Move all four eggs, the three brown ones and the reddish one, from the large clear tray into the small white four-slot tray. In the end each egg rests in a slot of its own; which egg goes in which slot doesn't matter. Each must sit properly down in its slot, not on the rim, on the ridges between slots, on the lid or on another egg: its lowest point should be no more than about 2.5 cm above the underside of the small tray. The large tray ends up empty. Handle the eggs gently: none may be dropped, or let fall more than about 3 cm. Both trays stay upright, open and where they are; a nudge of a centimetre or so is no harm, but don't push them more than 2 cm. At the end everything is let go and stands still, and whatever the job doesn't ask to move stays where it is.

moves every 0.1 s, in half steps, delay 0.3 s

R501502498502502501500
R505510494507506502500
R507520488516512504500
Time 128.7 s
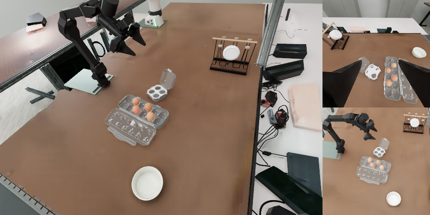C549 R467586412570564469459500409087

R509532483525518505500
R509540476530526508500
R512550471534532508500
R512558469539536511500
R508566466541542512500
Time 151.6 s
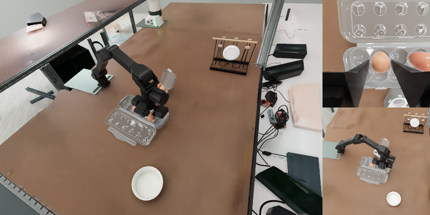C549 R470657370497600495416500555047

R500502500500500500492
R501500502500500500495
R500500500500500500495
R500488500500500500495
R499476502500500500506
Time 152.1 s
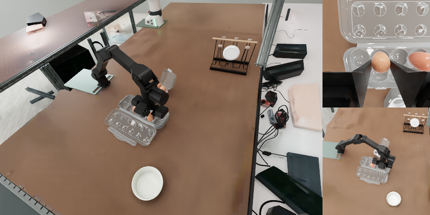C549 R470657370497600495416500555039

R501470504
R501468504
R501468502
R501470502
R501468504
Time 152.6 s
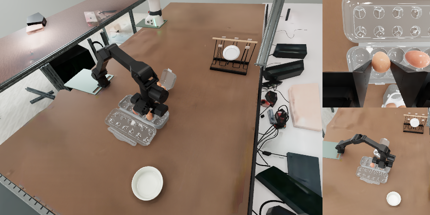C549 R470653370496600495416500555038

R501476502
R502488501
R500498500
hold
hold
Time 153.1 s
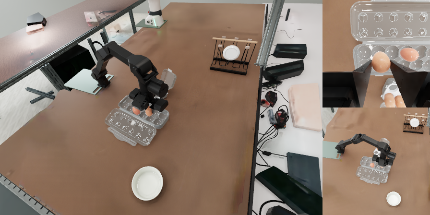C549 R471646371497600495416500555038

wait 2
R508494520
R519484576
R526472641502498501500
R518466683503498503500
R496470687501498504500
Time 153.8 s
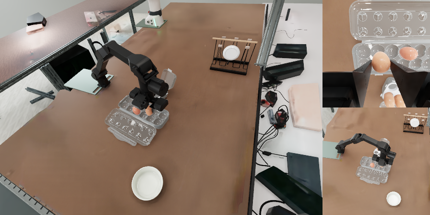C549 R471645374496600495416500555038

R479478659501498504500
R478488601
R489496539
R495500506
hold
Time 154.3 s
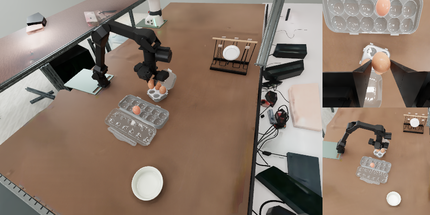C549 R472638414493600495415497553038

hold
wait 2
R502512499
R502522499
R499530498
R499530498
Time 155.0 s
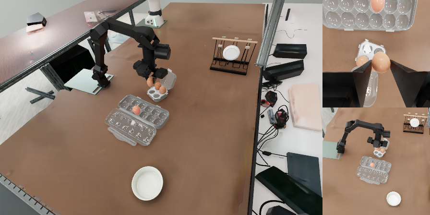C549 R471638417493600495416497553038

R500530500
R500530500
R500518500
R500516500
R500520500
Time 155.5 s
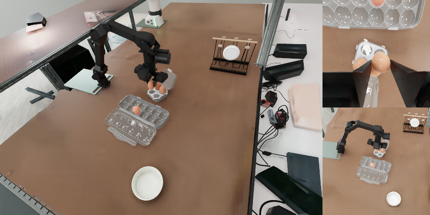C549 R471644417493600495415497553038

R500520500
R500516500
R500516500
R500514500
R500510500
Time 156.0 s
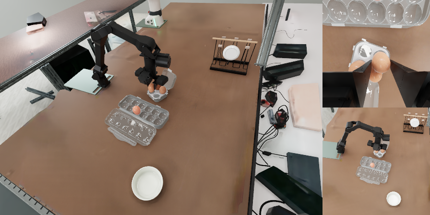C549 R471649417493600495415497553038

R500506500500500500514
R498504499500500500511
R499500498500500500506
R500500500500500500495
R502498499500500500505
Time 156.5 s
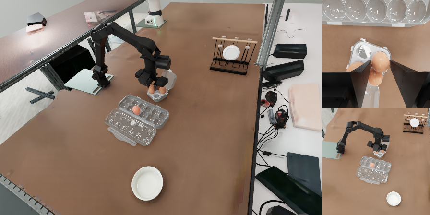C549 R471651417493600495415497553048

hold
hold
hold
R499490502
R501478502
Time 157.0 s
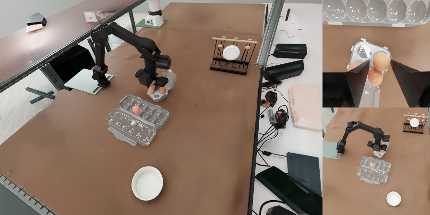C549 R471651417494600495415497553049

R502468501
R503472503
R501476502498500501509
R502480501500500500509
R500486500500502500505
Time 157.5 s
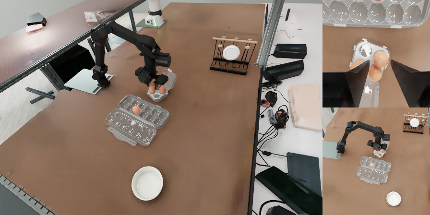C549 R471647417493600495415497553049

R502494501
hold
hold
hold
hold
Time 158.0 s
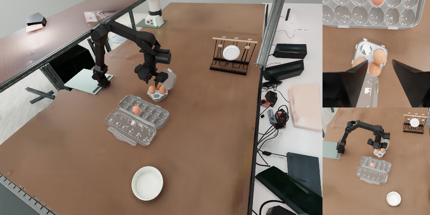C549 R471644417493600495416497553056

R495502483
R475502439504500499500
R448508390508502498500
R422510361509502495500
R408510363508502493500
R409508386506500494500
R436504427505500494500
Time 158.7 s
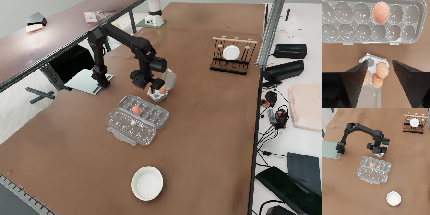C549 R465645402494600499416496555056

R473502473
R497500497
hold
hold
hold
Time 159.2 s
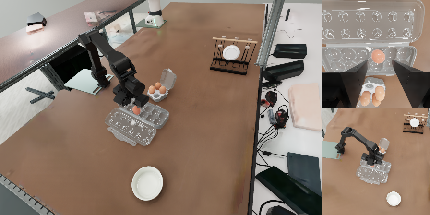C549 R450646383499600504416497555056

hold
R502512499
R504522499
R504530501
R502530501
R501530502500500500496
R500530500
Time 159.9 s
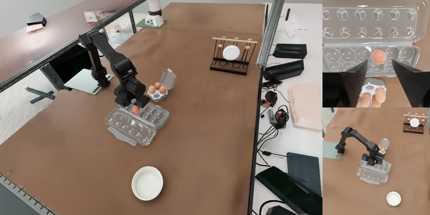C549 R450648383499600504416497555056

R500524500
R501522502
R500514500
R500510500
R500504500501500502495
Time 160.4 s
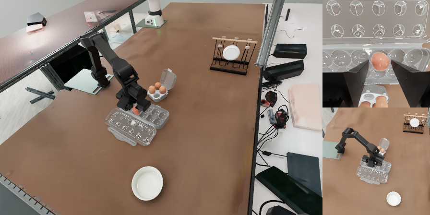C549 R450655383499600503416498555052

R499504502501500502495
R500502500500500500492
R501500502500500500492
R502500499500500500492
R501500502500498500492
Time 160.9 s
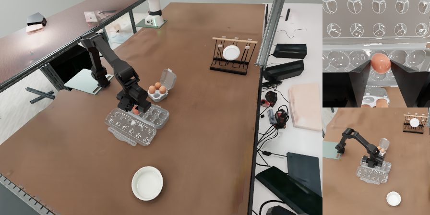C549 R450657383499600504417497555046

R500500500500500500495
R498500501500500500495
R500488500500500500506
R500476500
R504468499
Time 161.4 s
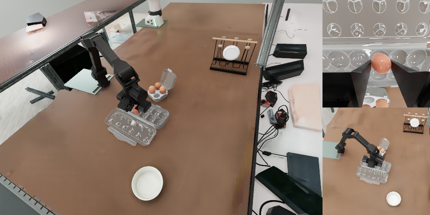C549 R450657383499600504417497555041

R500468500
R500470500
R499470498
R500470500
R500478500
